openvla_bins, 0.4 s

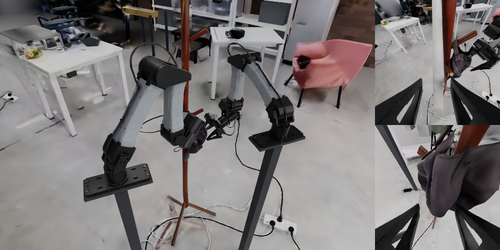R 98 48 1258, -79 59 13, -36 -63 69, 68. L -36 27 1054, -14 -17 98, 99 3 14, 53. Camera 1620, 0 -80 -60

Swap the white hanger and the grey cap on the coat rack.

124 131 129 129 129 128 156 127 128 133 128 129 129 32
